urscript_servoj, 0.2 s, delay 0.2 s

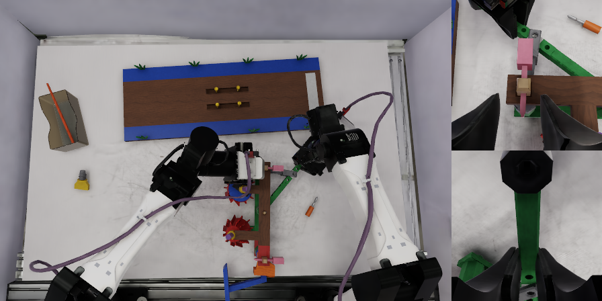R joints 11 119 98 -67 5 51, 379 -221 69, 8 -8 -99, -65 -76 1, 14. L joints -35 117 85 1 51 24, 364 -93 146, 0 -94 -33, -100 0 0, 31. Camera 310 -6 841, 13 -1 -99, 0 -100 1
servoj([0.1896, 2.0707, 1.7021, -1.1657, 0.0926, 0.8963]) # right
rq_move(214) # right
servoj([-0.6032, 2.0343, 1.4848, 0.0157, 0.8901, 0.4242]) # left
rq_move(164) # left

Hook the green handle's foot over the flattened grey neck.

servoj([0.1858, 2.0943, 1.7132, -1.1540, 0.0729, 0.8878]) # right
rq_move(255) # right
servoj([-0.6177, 2.0585, 1.4924, 0.0317, 0.8726, 0.4229]) # left
rq_move(161) # left
